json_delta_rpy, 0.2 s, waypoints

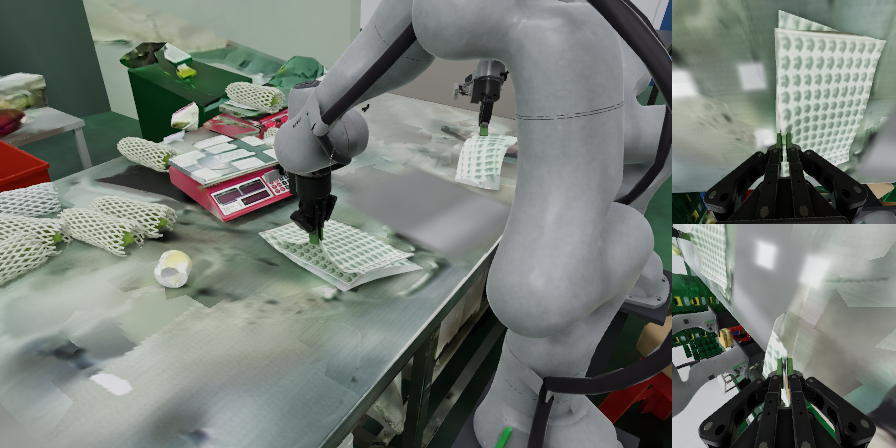R 427 -632 131, -24 62 -75, 31 -68 -66, 9. L 530 100 97, -1 0 -100, -6 -100 0, 9. Camera -46 837 719, 49 -69 -53, -82 -58 0

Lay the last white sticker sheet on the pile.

{"right": {"position": {"x": -8.7, "y": 34.4, "z": 74.6}, "rotation": {"roll": -0.4, "pitch": 1.6, "yaw": -1.1}, "grip": 0.00}, "left": {"position": {"x": -0.5, "y": 5.4, "z": -44.2}, "rotation": {"roll": 0.2, "pitch": -0.5, "yaw": -0.4}, "grip": 0.00}}
